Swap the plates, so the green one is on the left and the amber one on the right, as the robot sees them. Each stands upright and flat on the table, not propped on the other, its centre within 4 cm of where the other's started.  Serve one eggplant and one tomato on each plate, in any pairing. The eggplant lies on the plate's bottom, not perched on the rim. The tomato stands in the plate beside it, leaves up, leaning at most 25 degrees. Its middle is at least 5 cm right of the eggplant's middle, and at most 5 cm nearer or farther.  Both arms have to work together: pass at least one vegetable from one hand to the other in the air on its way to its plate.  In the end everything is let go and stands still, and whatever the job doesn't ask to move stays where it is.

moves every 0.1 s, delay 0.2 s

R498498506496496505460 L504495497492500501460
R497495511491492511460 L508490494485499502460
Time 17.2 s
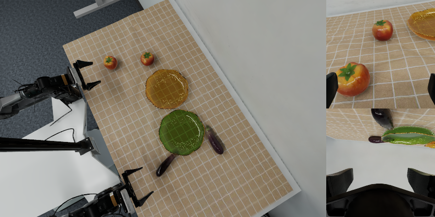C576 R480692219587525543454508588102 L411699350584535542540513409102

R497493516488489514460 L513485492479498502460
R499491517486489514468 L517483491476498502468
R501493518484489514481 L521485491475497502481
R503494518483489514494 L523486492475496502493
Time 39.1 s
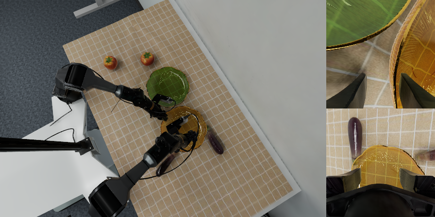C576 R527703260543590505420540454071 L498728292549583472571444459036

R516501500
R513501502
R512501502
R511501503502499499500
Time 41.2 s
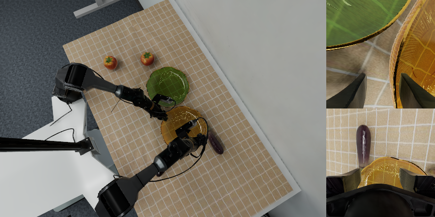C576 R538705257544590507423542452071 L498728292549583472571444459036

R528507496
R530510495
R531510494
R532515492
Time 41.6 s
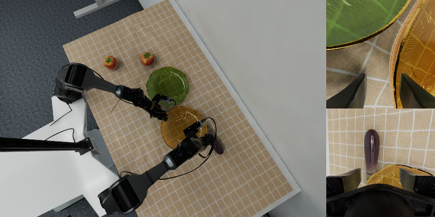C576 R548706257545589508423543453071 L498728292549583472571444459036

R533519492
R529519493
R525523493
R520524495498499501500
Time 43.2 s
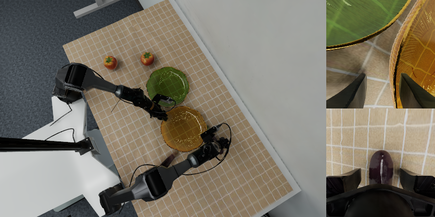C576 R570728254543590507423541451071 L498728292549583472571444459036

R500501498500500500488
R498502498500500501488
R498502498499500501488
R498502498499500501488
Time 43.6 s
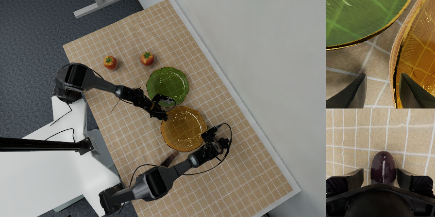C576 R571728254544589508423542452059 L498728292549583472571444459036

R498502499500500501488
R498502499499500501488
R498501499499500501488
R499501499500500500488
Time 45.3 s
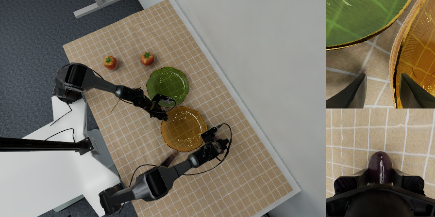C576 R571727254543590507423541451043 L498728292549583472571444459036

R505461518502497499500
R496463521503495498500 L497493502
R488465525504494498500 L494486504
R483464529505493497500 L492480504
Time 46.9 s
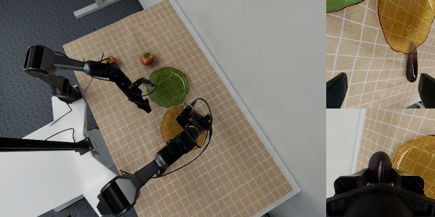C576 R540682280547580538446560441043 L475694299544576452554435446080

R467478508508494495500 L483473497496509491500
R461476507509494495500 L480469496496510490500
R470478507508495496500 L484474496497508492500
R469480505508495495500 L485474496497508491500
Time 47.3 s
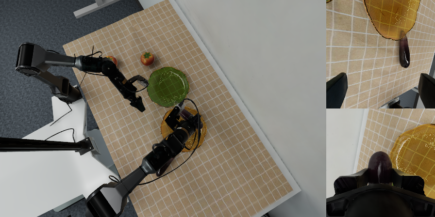C576 R530678280547576544451565442043 L470687298545570445543429445080

R466482503508494495500 L484474496496508490500
R460482501509494495500 L482471495496509488500
R469482503508495496500 L485475495497508490500
R469484500508495496500 L486476494497508490500
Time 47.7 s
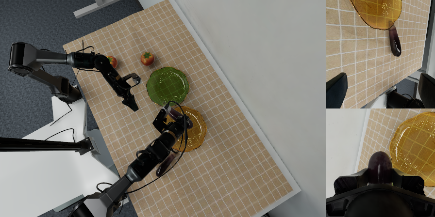C576 R518674280547572551456569443043 L465679297546564438531423444080

R466486497509495495500 L485476494497508489500
R460487495509494495500 L484473493496508488500
R470487497508496496500 L487477494497506490500
R470489495509496496500 L488478492497507489500
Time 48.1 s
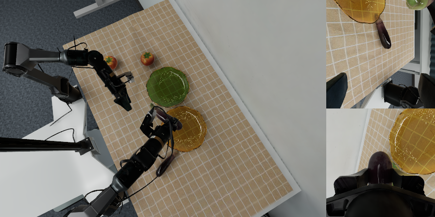C576 R506672278546567558462574445043 L460673296547557432518419444080

R468492492509496496500 L488479490497507489500
R464494490510495496500 L488478488496508488500
R471493493508496496500 L490480490496507490500
R477494494508497496500 L495487488497506493500
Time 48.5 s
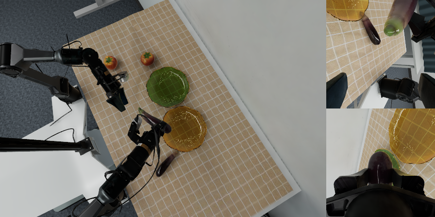C576 R495672274545562565467578448043 L457667293547550427505416446080

R481495494507498497500 L499493486497506495500
R483496494507498497500 L501496485497505496500
R486495496506498498500 L501499484498505498500
R488494497506498498500 L502500486498504499500
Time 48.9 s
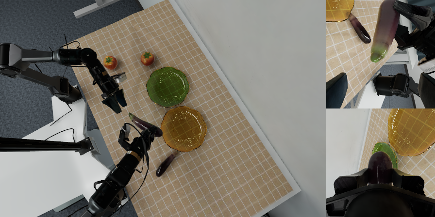C576 R486673271544558569471582450043 L456664290546544423495414448080

R491493499505498498500 L502501489498503499500
R492493499505499498500 L503499491498502498500
R493493500505499498500 L504499492
R493493500505499498500 L504500492499502499500
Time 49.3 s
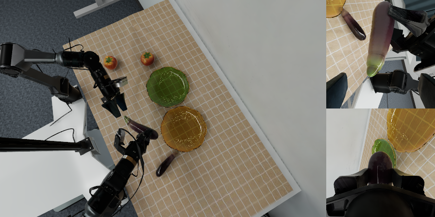C576 R482674268543555572472583452043 L455664286543542420492414450080

R494493499505499498500 L504501493
R496492501504499498500 L504500495
R498492502504500498500 L504497497
R500491503503500498500 L504496498
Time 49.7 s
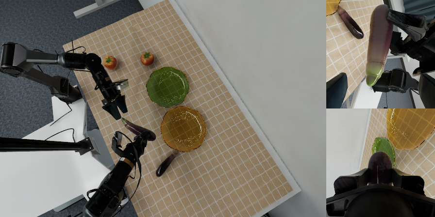C576 R480675267542554573474584453043 L456665284541541419491413451080

R500491503503500499500 L504496498
R501491503503500498500 L504496498
R501491503503500498500 L504496499
R501492503 L503496499
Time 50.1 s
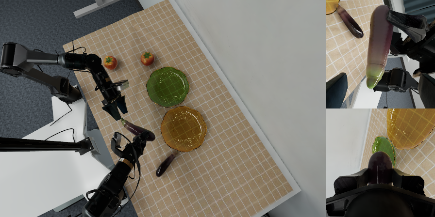C576 R479675267542553574474585454043 L456665284541541418491413451080

R501494503 L502497499
R501495502
R500496502
R500497501
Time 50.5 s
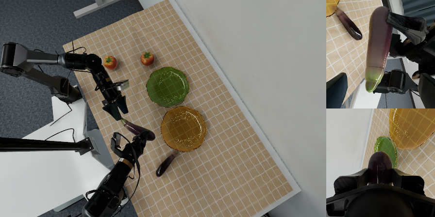C576 R479673267543551574475586455043 L457664283542541419490413452080

hold
hold
hold
hold
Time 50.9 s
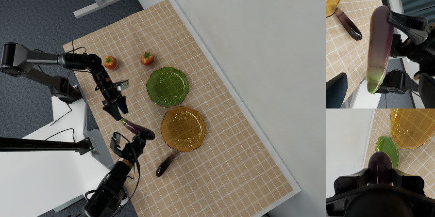C576 R479673268543551575475586456043 L457664283542541419490413452080

L506506489
L511510480
L513512476
L511509483
L509507487
L507505488
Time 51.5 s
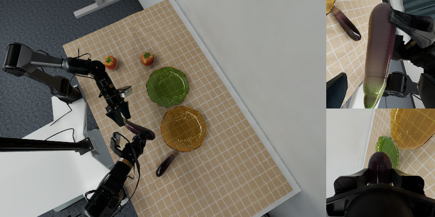C576 R479672268543550575475586456043 L459668277541541418490413452080

L507504488499501499500
L506504490
L505503491
L504503492
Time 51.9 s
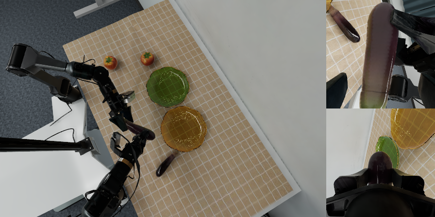C576 R479672268543550575475586456043 L462670273541540418490413452080

L504503493
L504503493
L503502495
L501501497501500499494
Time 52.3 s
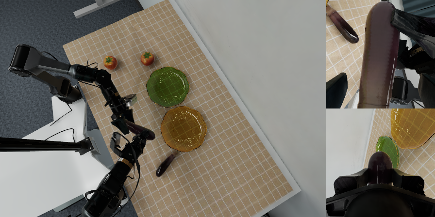C576 R479672268543550575475586456043 L463671270541540418490413452080

L500500499501500499494
L500499499500500499488
L500499500500500500488
L499499500500500500488
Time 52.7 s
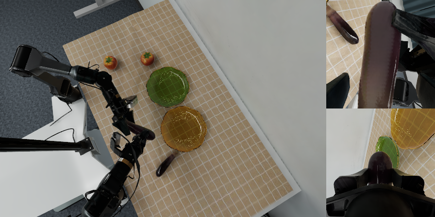C576 R479672268543550575475586456043 L464672269541540418490413452073

L499499500500500500488
L499500500500500500488
L500500500500500500488
L499500500500500500488
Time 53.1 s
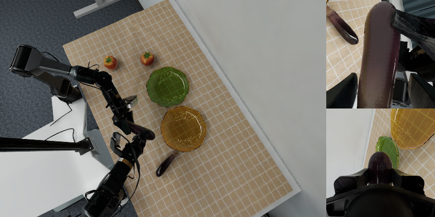C576 R479672268543550575475586456043 L464672269541540418490413452055

L499499500500500500488
R500502500 L499499499500501500488
R500503500 L498499499500501500488
R500504500 L498498498499501500488
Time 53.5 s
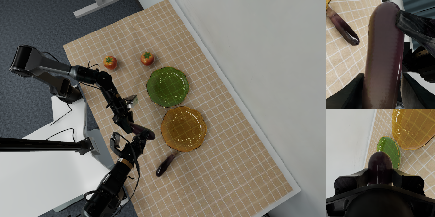C576 R479671268544550575476587457043 L464672270542541419490413451038

R500504500 L498498498499501500488
R500504500 L498498498499501500488
R500504500 L498498498499501500494
R500503500 L498498498500501500494
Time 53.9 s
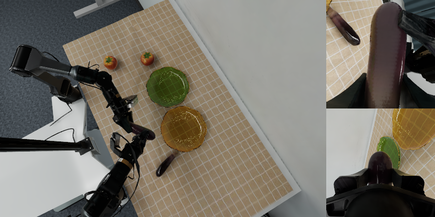C576 R479671268544549575476587457043 L464672270542541419490413451032

R500503500 L498499498500501500494
R499502500 L498499498499501500504
L498499498
L498499499
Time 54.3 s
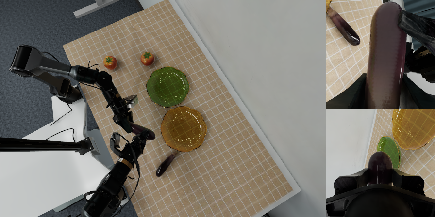C576 R479671268543549575476587457043 L464672270542541419490413451032

L498499499
L499499499
L499499499
L499499499
R500500500500500500533 L499499499
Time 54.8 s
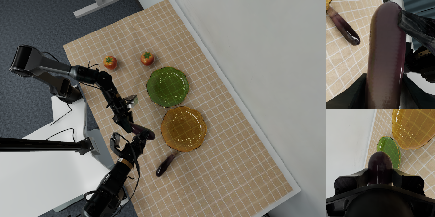C576 R479672268543550575475587457043 L464672270542541419490413451032

R500500500500500500533
R501499500500500500521
R501497500 L505502505502497499500
R501497500 L506503506503497500500
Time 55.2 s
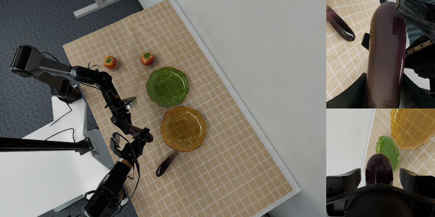C576 R479672268543550575475586457074 L462671268539539416489412454032

R501497500 L506503506502497500500
R501498500 L505503505502497500500
R495490489 L503502504
R489483478500501501500 L502502503
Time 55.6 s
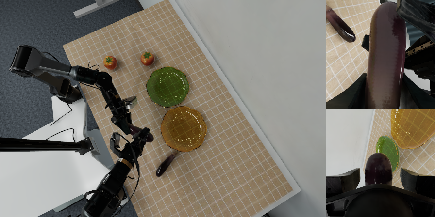C576 R479673268543550575475586456075 L463671268540539417489412453032

R491484479 L501501502
R498492477500507507500
R505502475499512512500
R509509476500516516500
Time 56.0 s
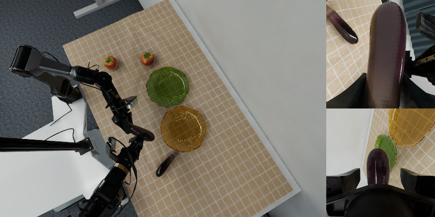C576 R476670263542552574473585455075 L464672269541540418490413452032

R512512479500517517500
R514514483501517516500 L500500504504500503500
R516516485501518516500 L500501508509500506500
R516517487501518516500 L501514515514499509500
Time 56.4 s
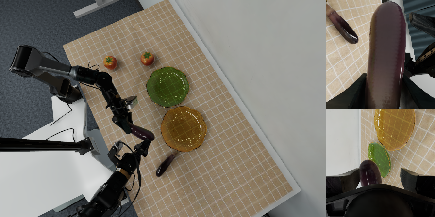C576 R479673256544560567452579461075 L464672269541541418490413452032

R516520487501519518500 L501527521518498511500
R516521487501519517500 L501536526520497512500
R515521487501519516500 L503540529521496513500
R511514491501514511500 L503532521515497510500
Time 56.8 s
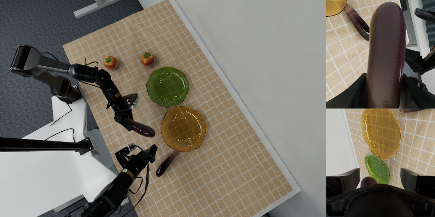C576 R483679251545567559433569473075 L464675274538556426497421439032

R510515490501513511500 L504530524514496509500
R511517488500514512500 L505530527515495509500
R509514489500512510500 L504525523513495508500
R508515489501514512500 L505526527514494508500
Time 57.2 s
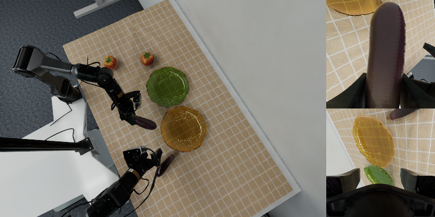C576 R487683248544573553420559486075 L465684282535572440506434425032

R509516488501515512500 L506526531516493508500
R507514490501513510500 L505522526513495506500
R506514489501514511500 L506522530514493506500
R507516488501515512500 L507523534516493505500
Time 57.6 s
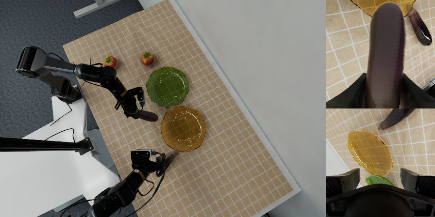C576 R490688245542578547413548498075 L467690291534583455515448416032

R506514489501513510500 L507520530514493505500
R506514488501514510500 L509520533515492504500
R506515487501515511500 L511519536516491503500
R505514488501514510500 L510517532514492502500
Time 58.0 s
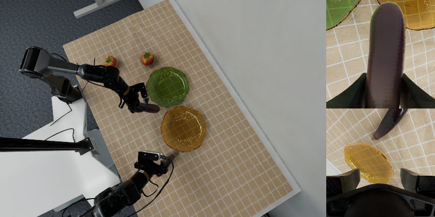C576 R492693242539582541408538511075 L469696300534590471523463410032

R504515488501514510500 L512516535515492500500
R504515487502515511500 L515516538516492499500
R503514488501514510500 L515513534514492498500
R502515487501514511500 L516513537515492497500
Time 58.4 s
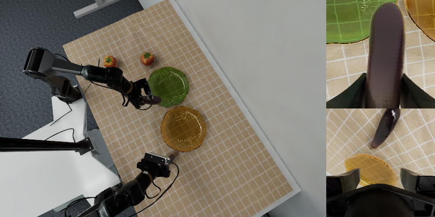C576 R494697239536586537407528525075 L472700311534593489531478408032

R502516486501516512500 L518512539517492496500
R502515487501514510500 L517510534515494497500
R501514487501515510500 L520510535516495495500
R501515486501516511500 L522510536517495494500
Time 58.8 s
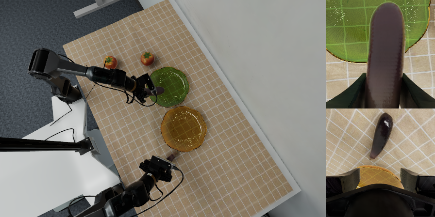C576 R495702235532589533410517540075 L477703322537592508538493408032

R500514488501514510500 L520509530514496494500
R500515486501515510500 L523508531515497493500
R500515485502517511500 L526508532517498491500
R499513488501514510500 L522507525514499492500
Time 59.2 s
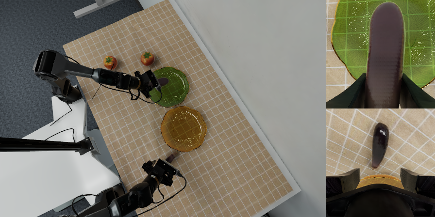C576 R496706231528592529416508554075 L483705333542587526543506410032

R497509492501509507500 L525512523514501492500
R497505496500504503500 L527518523515502491500
R497503498 L521518517511502494500
R497503498 L515527512508502496500
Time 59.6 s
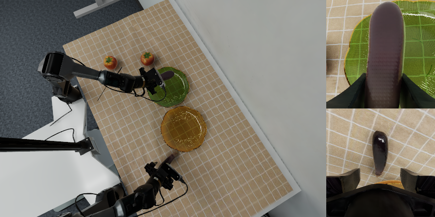C576 R497709228524593527423501564075 L491706341550577539545515412032

R497503498 L510533507506502498500
R498502498 L508538505505502498500
L505532504504502499500
L501528501
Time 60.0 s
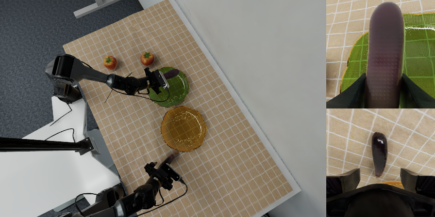C576 R496709228523593527424500565075 L497712345556569545545521413032

L498524500
L497524499500501502500
L496523499
L496521499500501503500
